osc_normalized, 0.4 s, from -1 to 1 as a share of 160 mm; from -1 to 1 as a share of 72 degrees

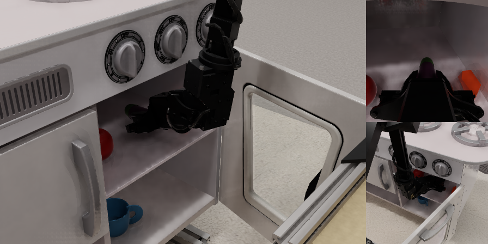R 408 19 174, 90 -21 -38, -20 -98 4, 26. Camera -29 448 510, 56 -66 -49, -76 -65 0

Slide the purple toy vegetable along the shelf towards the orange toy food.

[0.062, -0.058, 0.001, -0.008, -0.007, -0.022, 0.29]
